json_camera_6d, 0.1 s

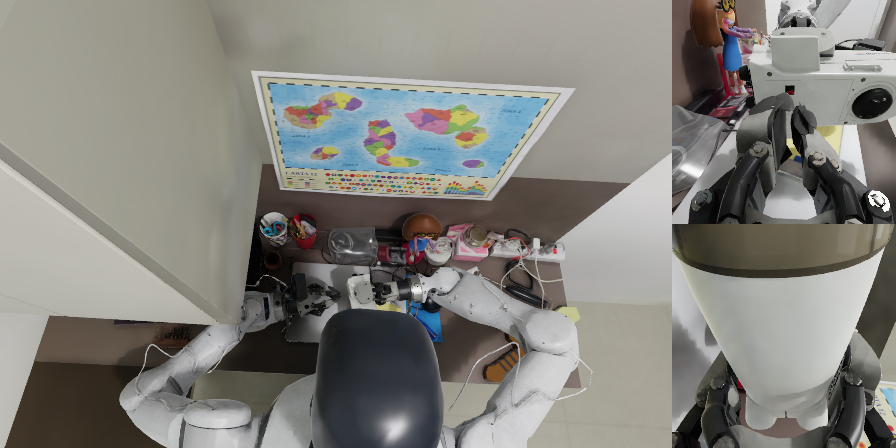R 60 205 1131, -99 17 1, -8 -40 -91, 77. L 5 200 1127, 98 -18 0, 16 89 -43, 0. Camera 1277, 1 -41 -91
{"right": {"position": [0.060, 0.205, 1.131], "rotation": [0.153, 0.901, -0.406, -0.078, -0.399, -0.914], "gripper": 0.077}, "left": {"position": [0.005, 0.200, 1.127], "rotation": [-0.079, -0.418, -0.905, 0.162, 0.891, -0.425], "gripper": 0.000}}

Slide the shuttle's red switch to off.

{"right": {"position": [0.060, 0.205, 1.132], "rotation": [0.149, 0.901, -0.407, -0.080, -0.399, -0.913], "gripper": 0.036}, "left": {"position": [-0.001, 0.202, 1.129], "rotation": [-0.077, -0.418, -0.905, 0.164, 0.890, -0.425], "gripper": 0.000}}
